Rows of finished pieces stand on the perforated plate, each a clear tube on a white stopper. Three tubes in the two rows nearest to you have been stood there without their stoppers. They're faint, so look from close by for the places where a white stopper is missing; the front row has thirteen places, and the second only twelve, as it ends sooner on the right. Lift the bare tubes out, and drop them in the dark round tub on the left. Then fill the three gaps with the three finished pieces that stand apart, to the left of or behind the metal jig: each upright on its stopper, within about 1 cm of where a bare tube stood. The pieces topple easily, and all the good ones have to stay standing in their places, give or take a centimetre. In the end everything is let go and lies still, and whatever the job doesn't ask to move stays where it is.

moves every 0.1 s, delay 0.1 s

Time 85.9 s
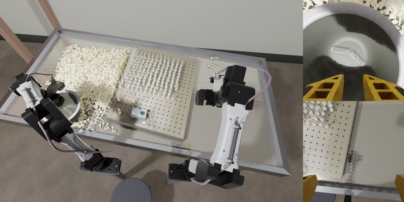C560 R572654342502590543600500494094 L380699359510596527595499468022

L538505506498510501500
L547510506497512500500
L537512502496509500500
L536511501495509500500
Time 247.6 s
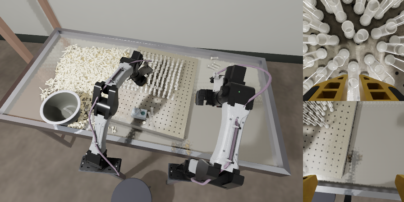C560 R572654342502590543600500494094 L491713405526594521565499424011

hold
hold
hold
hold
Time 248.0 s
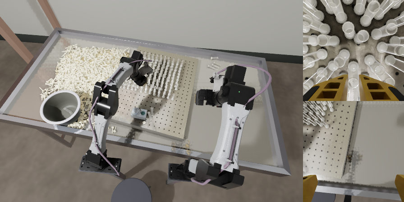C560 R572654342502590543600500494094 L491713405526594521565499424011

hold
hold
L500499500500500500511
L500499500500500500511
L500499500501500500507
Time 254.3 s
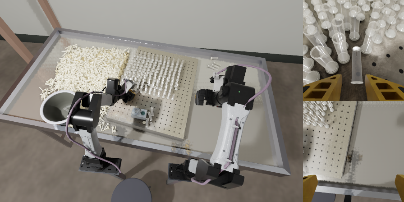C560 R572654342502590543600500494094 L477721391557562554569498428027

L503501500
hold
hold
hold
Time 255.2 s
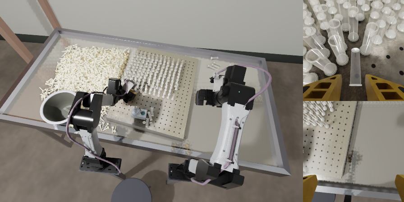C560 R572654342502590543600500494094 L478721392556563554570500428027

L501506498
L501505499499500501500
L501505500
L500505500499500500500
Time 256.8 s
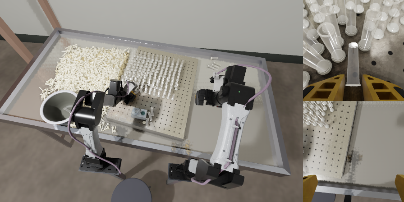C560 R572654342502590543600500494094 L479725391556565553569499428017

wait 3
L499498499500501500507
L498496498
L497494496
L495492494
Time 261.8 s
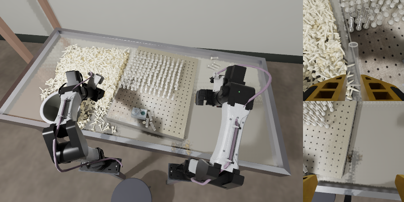C560 R572654342502590543600500494094 L436691372534577554588493454015

L469500494496493505500
L470502493495494505500
L466503491494493504500
L457503489493490505500
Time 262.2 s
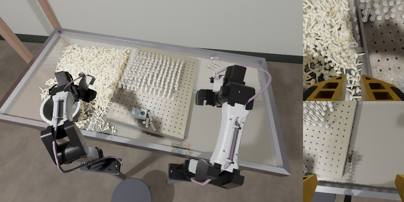C560 R572654342502590543600500494094 L425690369527580554592494462015

L469506493494493504500
L470509493492494503500
L466511491491493503500
L457510489490490503500
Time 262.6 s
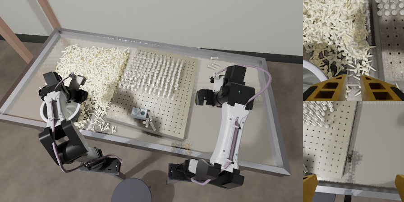C560 R572654342502590543600500494094 L414688366520582553596496471015

L469510492492493503500
L469510492492494503500
L465511490491493503500
L456511488490491503500
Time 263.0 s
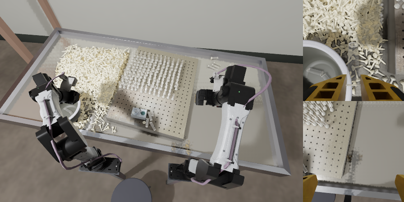C560 R572654342502590543600500494094 L404688362513585551598497480015

L469511491492493502500
L470516491492495502500
L468521490493495501500
L463524488492495501500
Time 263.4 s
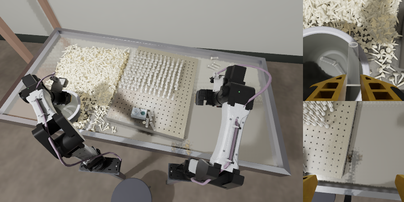C560 R572654342502590543600500494094 L393689359507588548599498488015

L472522490493496500500
L478521494495499501500
L482521496496500500500
L483524496496500500500
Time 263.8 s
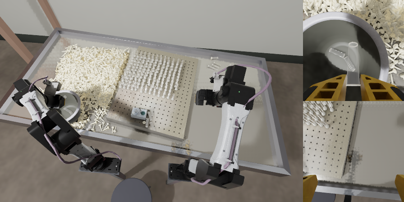C560 R572654342502590543600500494094 L384693356504589545600499492015

L487524496496500499500
L490522496496501498500
L494522495496501497500
L494522496496501497500
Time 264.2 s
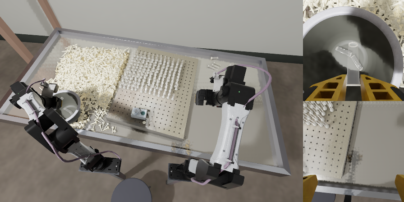C560 R572654342502590543600500494094 L380696355503589545600501493015

L495521497497501497500
L496522497496501497500
L497522497496500496500
L500520497496500496500
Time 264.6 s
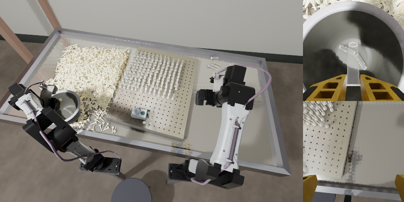C560 R572654342502590543600500494094 L377698354502589545600502492015

L501518497497500496500
L502516497497500496500
L503516497497500496500
L504517497496501496500
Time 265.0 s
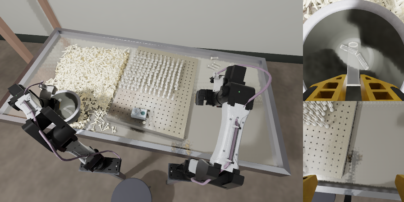C560 R572654342502590543600500494094 L376698354502589545600502493015

L504516498496501496500
L504515497497500496500
L504511497498500497500
L504506498
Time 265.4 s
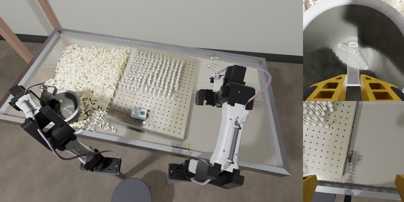C560 R572654342502590543600500494094 L376701354504590543600499492015

L502503499
L501502500
hold
hold
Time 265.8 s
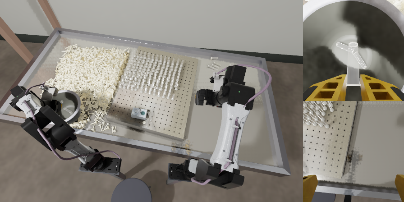C560 R572654342502590543600500494094 L377702353505590543600498492015

hold
hold
hold
L500500500500500500531
L500500500500500500531
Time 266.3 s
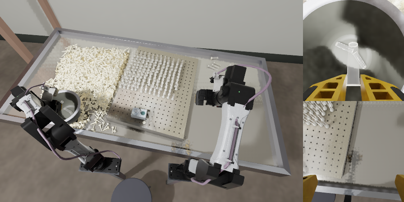C560 R572654342502590543600500494094 L377702353505590543600498492022

L500500500500500500516
hold
hold
hold
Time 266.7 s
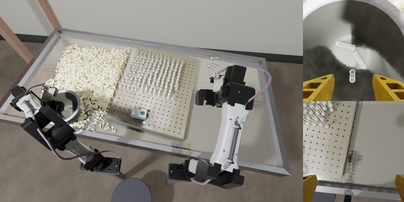C560 R572654342502590543600500494094 L377702353505590543600498492044

L500497500
L501495500
L501488499
L502481498
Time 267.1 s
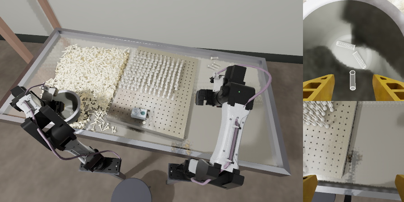C560 R572654342502590543600500494094 L377702353506590542600497492044

L501469499
L498456501502500504500
L498445502503500505500
L499439501504500506500
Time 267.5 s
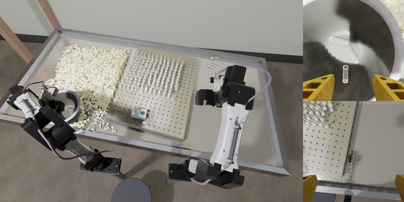C560 R572654342502590543600500494094 L380698351511592538599492492044

L497450502505500507500
L496464503505500508500
L497476502503500506500
L498481501502500505500
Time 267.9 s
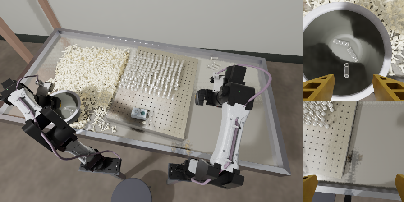C560 R572654342502590543600500494094 L380689351509591540599493492044

L498481501503500505500
L498482501503500505500
L498484501502500505500
L499488500501500504500
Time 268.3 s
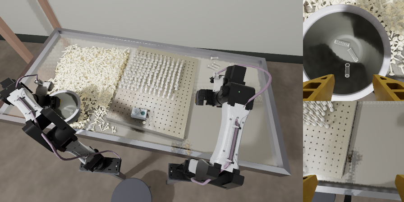C560 R572654342502590543600500494094 L380687351508591541600495492044

L499494499
hold
hold
hold
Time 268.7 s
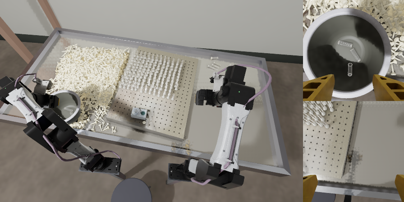C560 R572654342502590543600500494094 L379684351505591542600498493044

hold
hold
hold
hold
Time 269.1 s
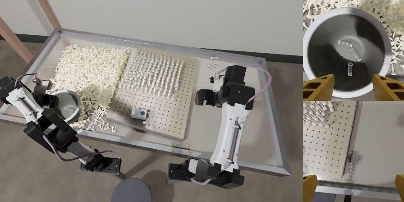C560 R572654342502590543600500494094 L379684351505591541600498493044

hold
hold
hold
hold
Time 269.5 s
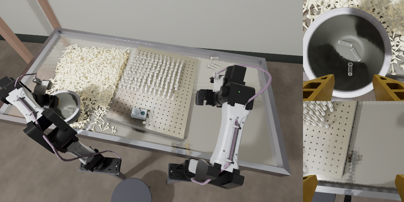C560 R572654342502590543600500494094 L379684351505591541600498493044

hold
hold
hold
hold
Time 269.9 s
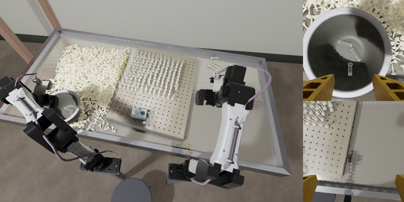C560 R572654342502590543600500494094 L379684351505591541600498493044

done
